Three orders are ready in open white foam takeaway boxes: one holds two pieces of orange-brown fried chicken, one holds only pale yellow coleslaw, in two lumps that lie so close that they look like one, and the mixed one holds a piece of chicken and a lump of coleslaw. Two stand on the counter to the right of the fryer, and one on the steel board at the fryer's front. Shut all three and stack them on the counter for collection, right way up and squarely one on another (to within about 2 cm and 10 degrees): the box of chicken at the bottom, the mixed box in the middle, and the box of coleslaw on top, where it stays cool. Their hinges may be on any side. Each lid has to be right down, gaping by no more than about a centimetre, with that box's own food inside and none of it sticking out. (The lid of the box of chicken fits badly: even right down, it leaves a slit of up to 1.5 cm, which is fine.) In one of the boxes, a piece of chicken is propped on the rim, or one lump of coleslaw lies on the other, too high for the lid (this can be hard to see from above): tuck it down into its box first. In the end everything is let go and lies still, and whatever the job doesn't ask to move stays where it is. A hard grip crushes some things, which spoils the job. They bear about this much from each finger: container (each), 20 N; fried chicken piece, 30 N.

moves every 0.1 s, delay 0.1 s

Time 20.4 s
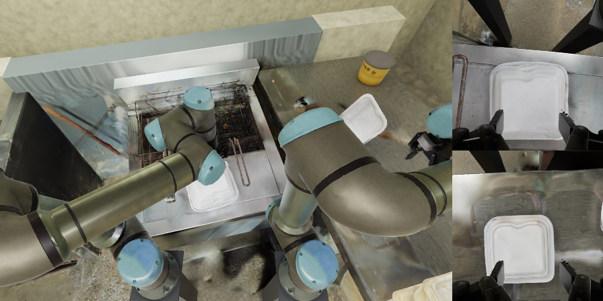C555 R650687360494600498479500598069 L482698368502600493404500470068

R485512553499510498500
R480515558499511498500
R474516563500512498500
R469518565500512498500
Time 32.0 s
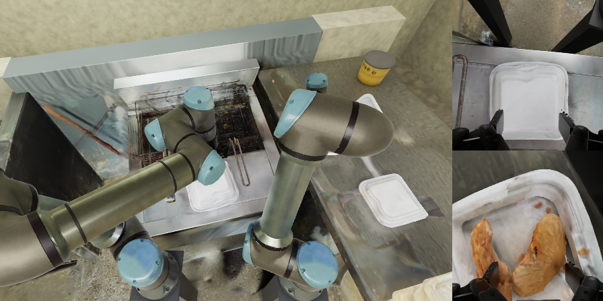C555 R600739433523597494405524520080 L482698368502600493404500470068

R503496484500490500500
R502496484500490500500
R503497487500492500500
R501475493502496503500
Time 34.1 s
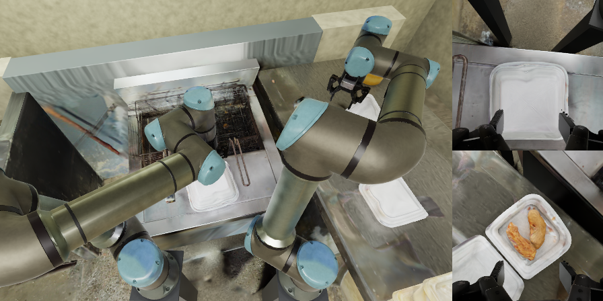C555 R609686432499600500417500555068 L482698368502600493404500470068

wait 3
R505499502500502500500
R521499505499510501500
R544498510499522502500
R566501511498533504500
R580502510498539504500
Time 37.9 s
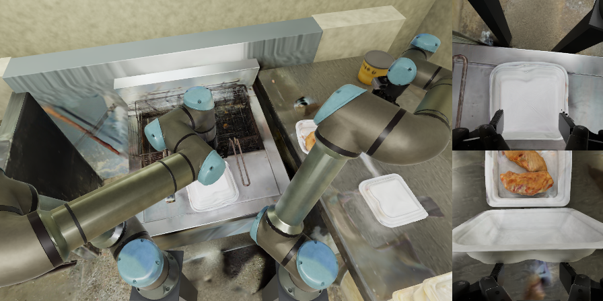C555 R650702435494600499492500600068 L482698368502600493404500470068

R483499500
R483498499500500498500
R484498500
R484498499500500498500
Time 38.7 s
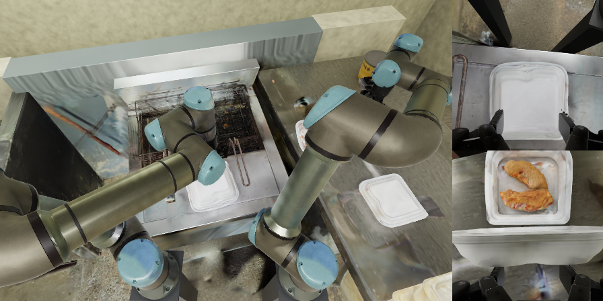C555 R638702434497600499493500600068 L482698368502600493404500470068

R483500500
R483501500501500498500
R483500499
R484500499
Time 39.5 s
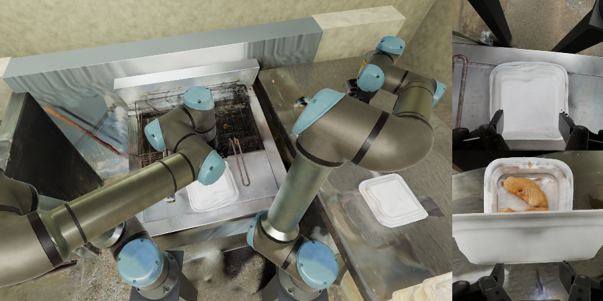C555 R626703433499600500493500600068 L482698368502600493404500470068

R483504500
R483504499
R484504499
R486503499
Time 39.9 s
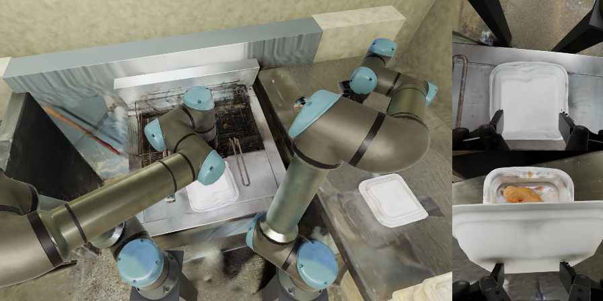C555 R621705433499600500493500600068 L482698368502600493404500470068

R487505500
R487507499
R486509500
R486508499
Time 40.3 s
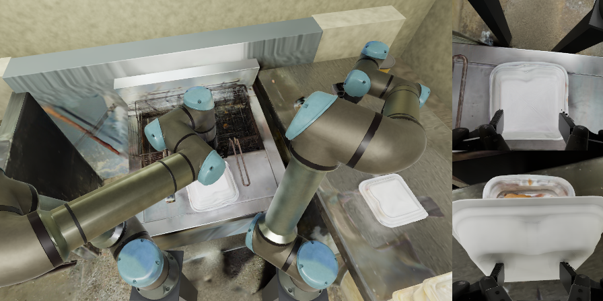C555 R616707432499600500493500600068 L482698368502600493404500470068

R486508500
R486508499
R486509500
R489507499
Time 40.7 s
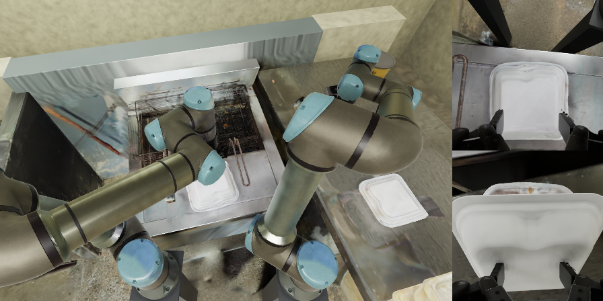C555 R611710432499600500493500600068 L482698368502600493404500470068

R490508499
R491510499
R491512500
R492512500
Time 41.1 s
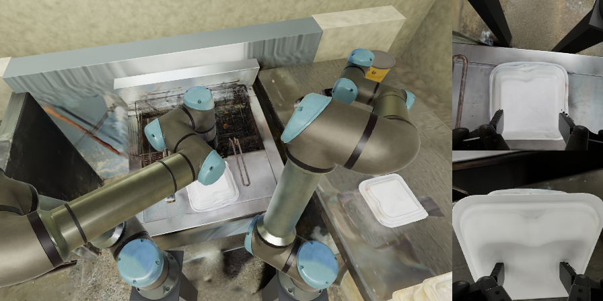C555 R607713432499600500493499600068 L482698368502600493404500470068

R493512500
R493513499
R494512499
R494511499
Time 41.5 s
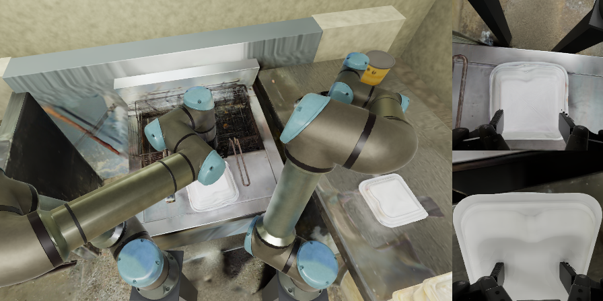C555 R605716432499600501493499600068 L482698368502600493404500470068

R495510500
R495509500
R496509499
R496507499
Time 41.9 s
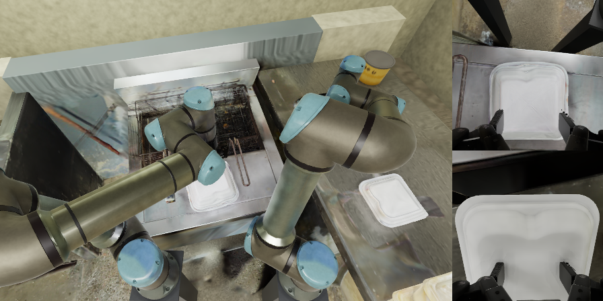C555 R603719431499600501493499600068 L482698368502600493404500470068

R497507499
R497507500
R497507500
R497507500
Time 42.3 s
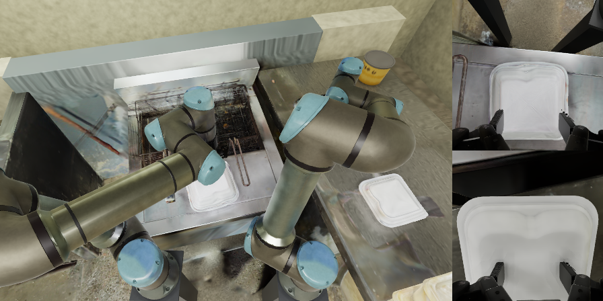C555 R602720431499600501493499600068 L482698368502600493404500470068

R497506499
R497506499
R498505499
R498505500
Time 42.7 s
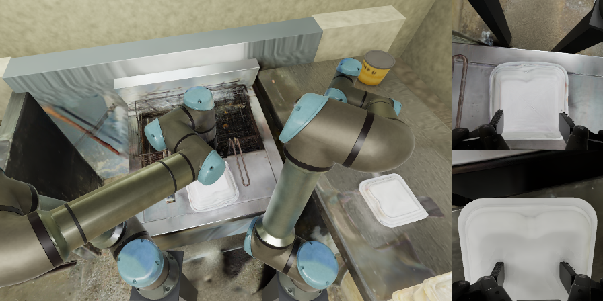C555 R601722431499600501493499600068 L482698368502600493404500470068

R498505499
R498506499
R498505499
R498505500
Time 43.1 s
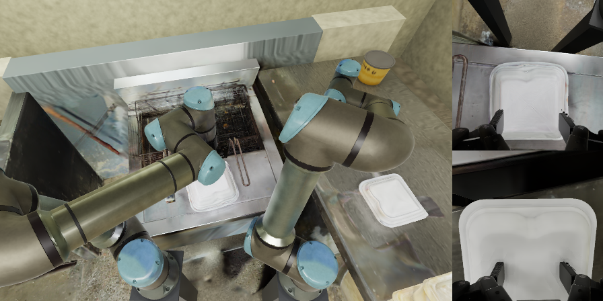C555 R601722431499600501493499600068 L482698368502600493404500470068

R498505500
R498506499
R498505499
R498505499
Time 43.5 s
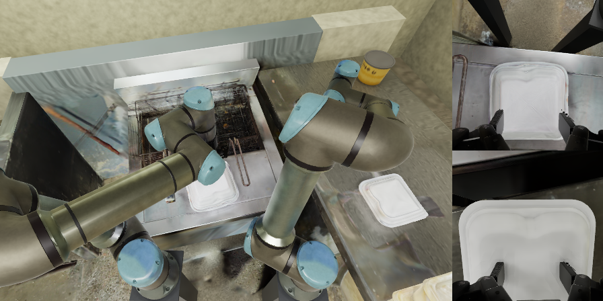C555 R600723431499600501493499600068 L482698368502600493404500470068

R498504500
R499504500
R499503500
R500503499
R500503499
R500502499
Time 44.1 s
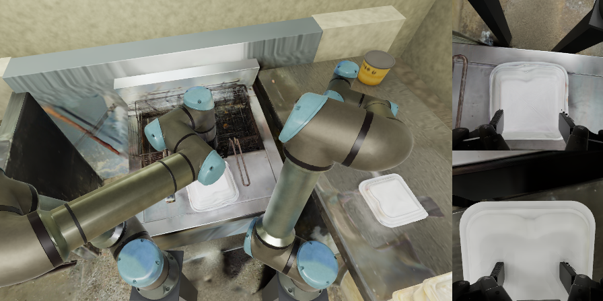C555 R600724431499600501493499600068 L482698368502600493404500470068

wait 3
R500502500
R500502500
R500503500
R500502500
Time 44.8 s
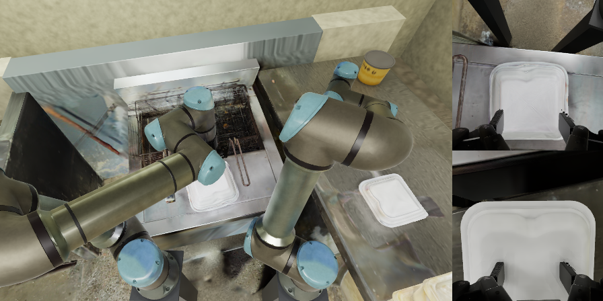C555 R600725431499600500493500600068 L482698368502600493404500470068

R500502500
R500502500
R500502500
R500503500
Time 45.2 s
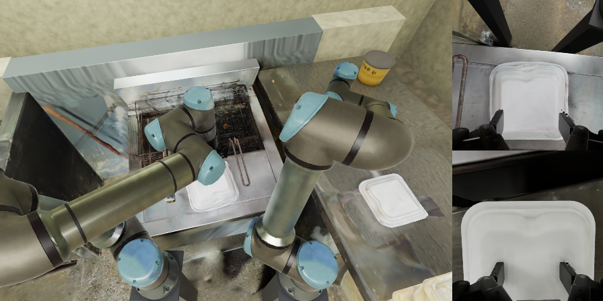C555 R600725431499600500493500600068 L482698368502600493404500470068

R500503501
R500502501
R500500500
R500500500
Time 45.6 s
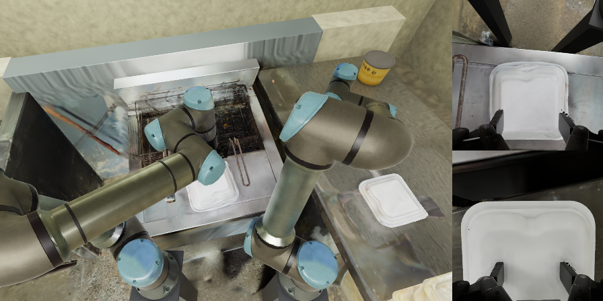C555 R600726431499600500493500600069 L482698368502600493404500470068

R500499500
R500498500
R500497500
R500496500
R500496500
R500496500
R502474500500500501500
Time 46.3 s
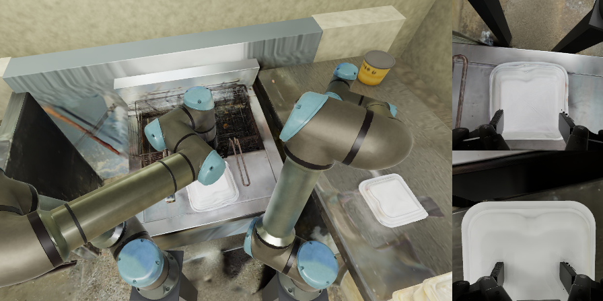C555 R600726431499600500493500600069 L482698368502600493404500470068

R503452501
R506435502501500502500
R506437501501500502500
R505459501
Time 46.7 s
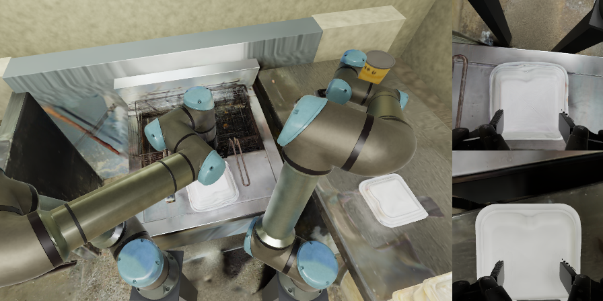C555 R601711431497600500493500600069 L482698368502600493404500470068

R502481501
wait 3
R501499500500501500500
R501501497501504500500
R503503494501510500500
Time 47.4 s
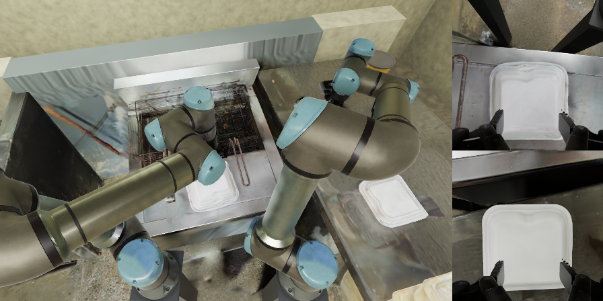C555 R602703431496600500494500600069 L482698368502600493404500470068

R504505489501515500500
R505507487501520501500
R505509483502524501500
R506511481502528501500
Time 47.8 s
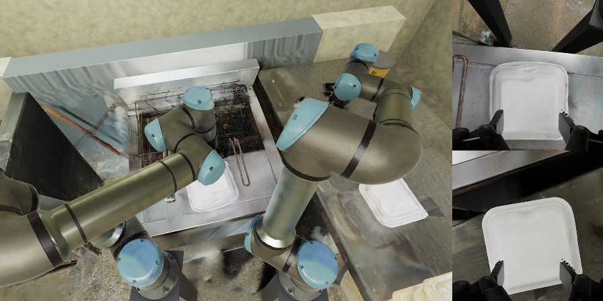C555 R604705427496600502513498599069 L482698368502600493404500470068

R506512479502531501500
R506513478502533501500
R505513476503534501500
R504513475503535502500
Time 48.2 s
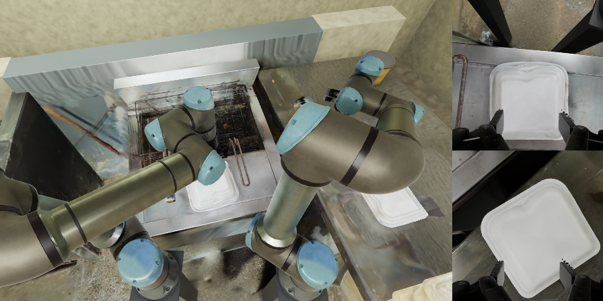C555 R606710420496600507550496587069 L482698368502600493404500470068

R503514474503535503500
R502514475503535503500
R501514475503534503500
R500512477503532503500
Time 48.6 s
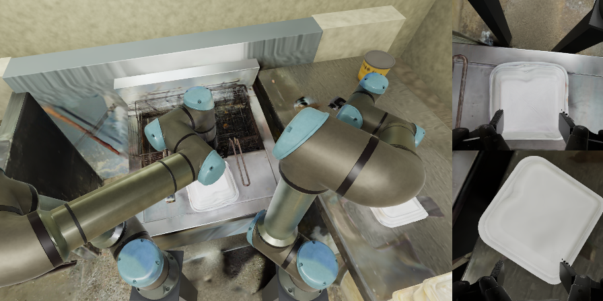C555 R607715411497599512582496557069 L482698368502600493404500470068

R499512478502529503500
R498510481502526503500
R498510483502523502500
R499507486502519502500
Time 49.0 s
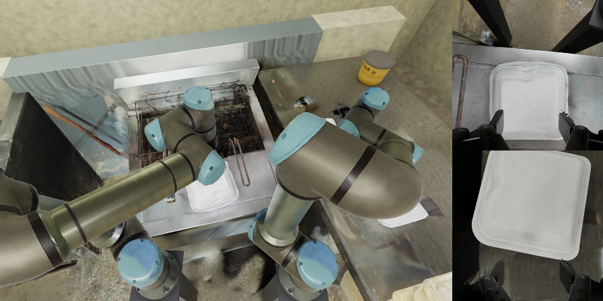C555 R607719403498599515597498524069 L482698368502600493404500470068

R499506489501514502500
R499503493501509501500
R499502497500504500500
hold
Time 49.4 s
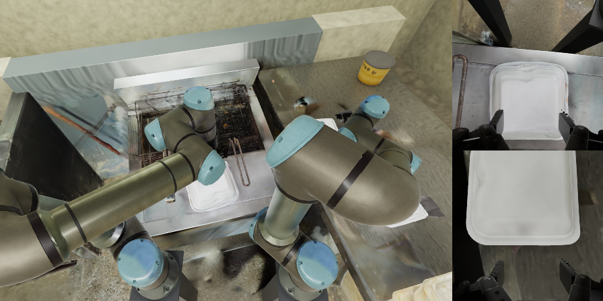C555 R607721400499598517600500508069 L482698368502600493404500470068

hold
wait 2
R500507501
R500513501
R499517501
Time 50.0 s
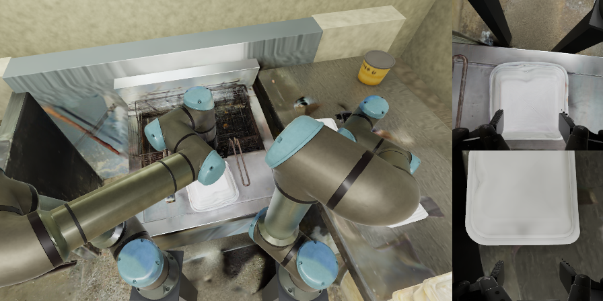C555 R607722400499599517600499507069 L482698368502600493404500470068

R499518500
R499518501
R499514500
R499513500
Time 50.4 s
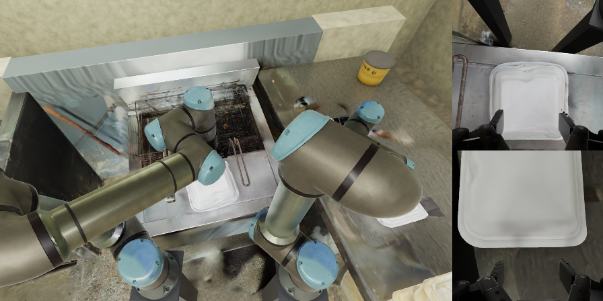C555 R607728400499599517600499507069 L482698368502600493404500470068

R499514500500501501500
R499518501
R499518501
R499518501
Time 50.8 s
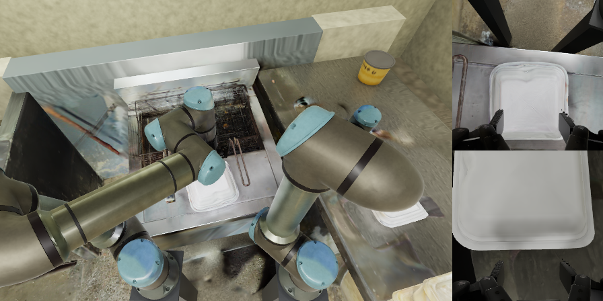C555 R607732401499598517600500507069 L482698368502600493404500470068

R499514500
R498513502
R499514503
R499514504
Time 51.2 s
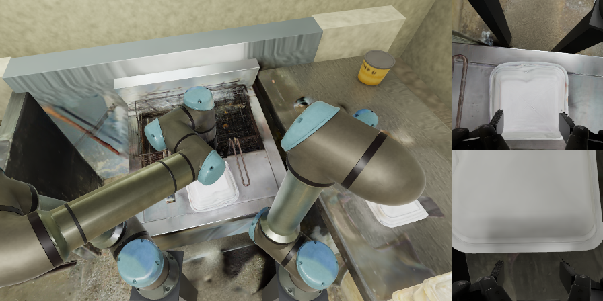C555 R607737401499598517600500507069 L482698368502600493404500470068

R499509508
R499504513
R500502517
R500502516
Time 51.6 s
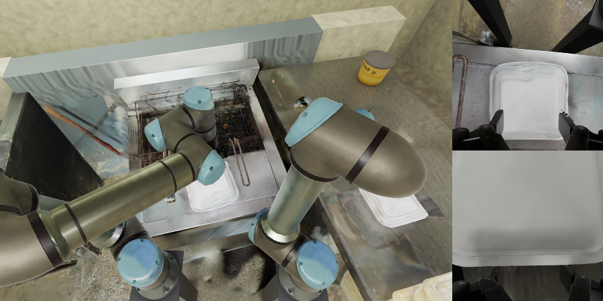C555 R606740405499598517600500507069 L482698368502600493404500470068

R499502516
R499502515
R499502515
R500501515
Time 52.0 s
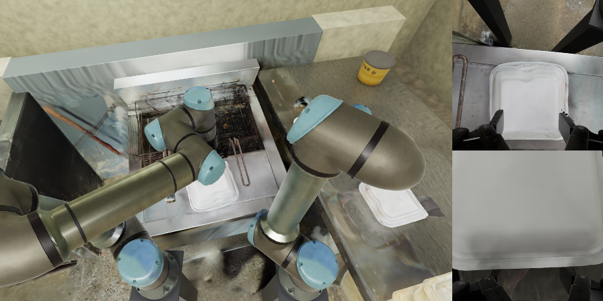C555 R606741410499598517600500507069 L482698368502600493404500470068

R499501516
R499501516
R499502512
R499501512
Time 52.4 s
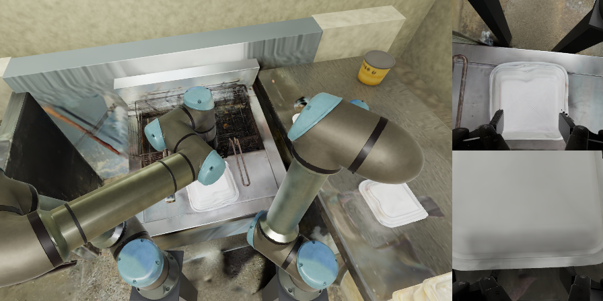C555 R605741415499598517600500507069 L482698368502600493404500470068

R499501513
R498501517500501500500
R498502517
R498501512
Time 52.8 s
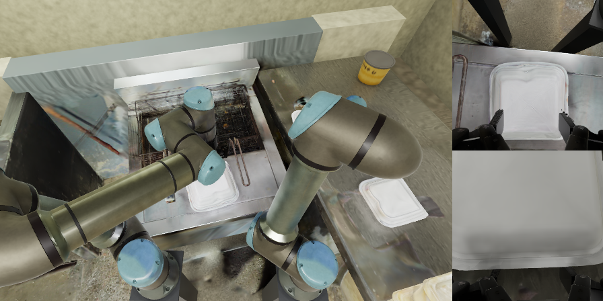C555 R605741421499598517600500506069 L482698368502600493404500470068

R499499503
R500497494
R500477490
R501456490
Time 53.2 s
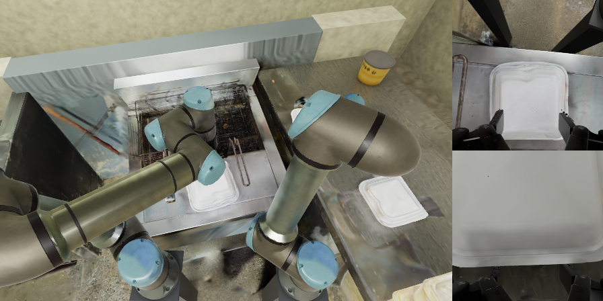C555 R604740422499599517600500506069 L482698368502600493404500470068

R500440494
R501439498
R510439496
R520440491
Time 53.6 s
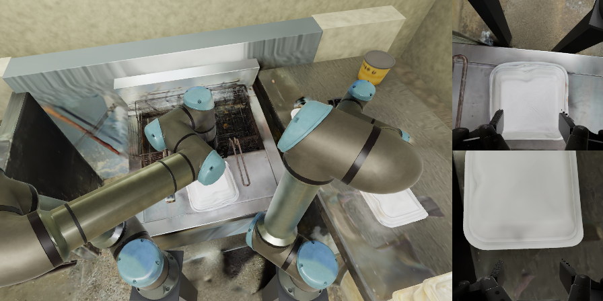C555 R605721420499599517600500506069 L482698368502600493404500470068

R528440488
R528440488
R518461493
R508482496
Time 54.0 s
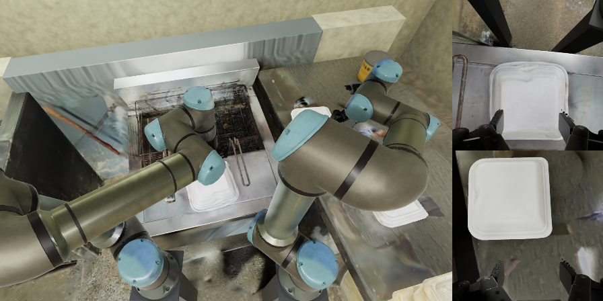C555 R613702417499599517600500506069 L482698368502600493404500470068

hold
hold
L500501509499500500500
L498503532496500500500
L492509563492500500500
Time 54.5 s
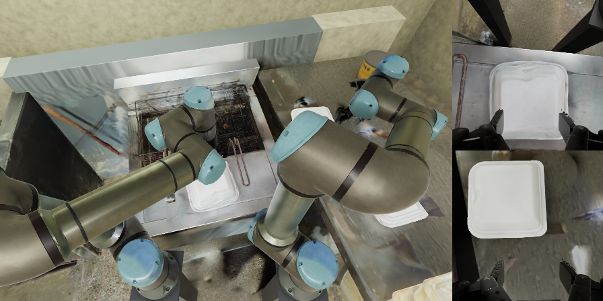C555 R615698416499599517600500506069 L481698370502600493404500470068

L482518584490500498500
L473525584490500497500
L475522561493500497500
L486512530497500498500
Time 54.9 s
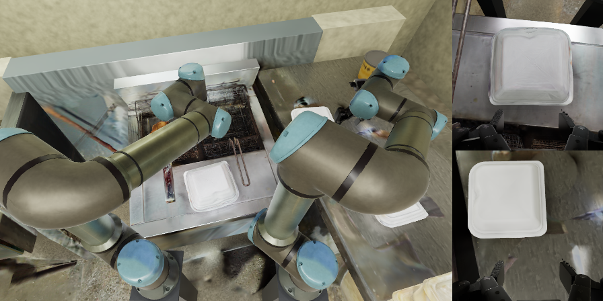C555 R615698416499598517600500506069 L474705396505598482404499470068

L496503507
hold
hold
hold
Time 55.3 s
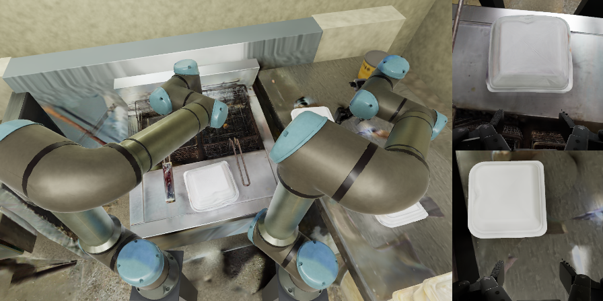C555 R615698416499598517600500506069 L471706401506598480404500470068

hold
R493498499
R475492495502495501500
R447485488504489503500
R420479478506482505500
R398477468507478506500
R383479458509475506500
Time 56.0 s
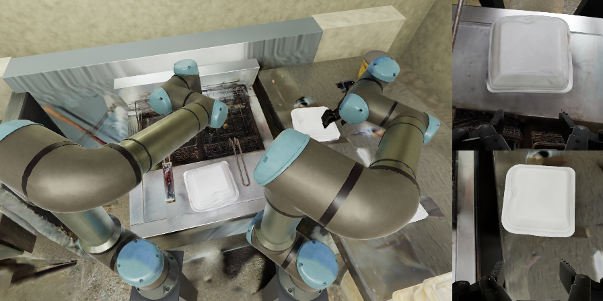C555 R595693410492597521598504520069 L471706401506598480404500470068

R374484447511472507500
R371492438512470508500
R375500431512469508500
R382509428513470508500
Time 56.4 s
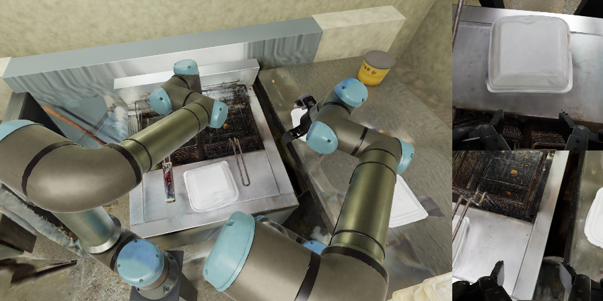C555 R551688388474592528584508554069 L471706401506598480404500470068

R394516427513471508500
R408521431513474507500
R424523439511477506500
R440523449510481506500
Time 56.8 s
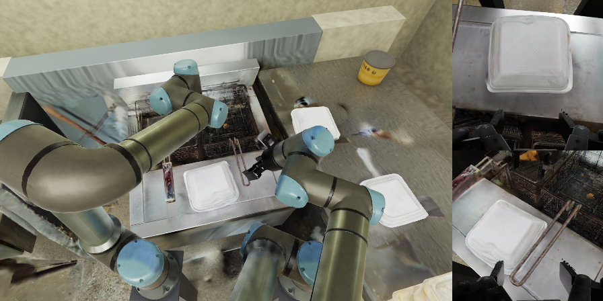C555 R515693361455584529560504580069 L471706401506598480404500470068

R457519462507485505500
R475513477505491503500
R489506490502496501500
R497502497
